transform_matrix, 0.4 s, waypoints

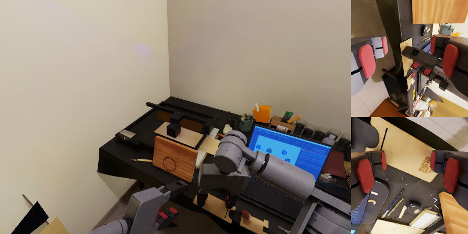R 561 -176 21, 13 0 -99, 7 100 1, 106. L 535 -7 97, 61 -55 -57, 43 -38 82, 106. Base. Camera 130 1 802, 83 0 -56, 0 -100 -1
right matrix: -0.989 0.070 0.127 0.561 0.071 0.997 0.003 -0.176 -0.126 0.012 -0.992 0.021; gripper: 0.106
left matrix: 0.670 0.428 0.606 0.535 0.742 -0.381 -0.552 -0.007 -0.006 0.820 -0.573 0.097; gripper: 0.106
base: 0.000 0.000 0.000

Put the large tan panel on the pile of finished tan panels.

right matrix: -0.991 0.042 0.124 0.559 0.043 0.999 0.004 -0.176 -0.124 0.010 -0.992 0.021
left matrix: 0.672 0.426 0.605 0.534 0.740 -0.386 -0.550 -0.007 -0.001 0.818 -0.575 0.097
